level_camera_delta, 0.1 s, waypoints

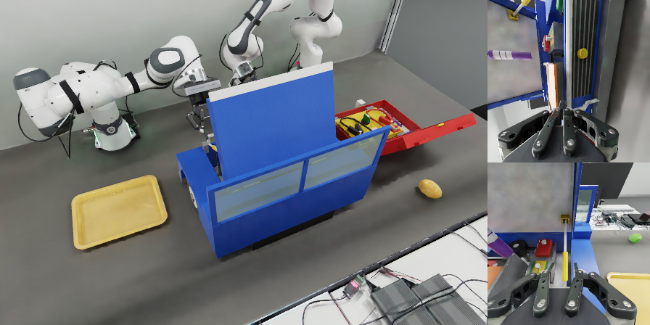R -112 771 894, 32 66 -68, -91 0 -42, 42. L 98 864 1158, 47 40 -79, -20 92 35, 0. Camera 1077, 0 71 70, 100 0 0

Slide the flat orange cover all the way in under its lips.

R499500499500500499501 L501489475499502500499
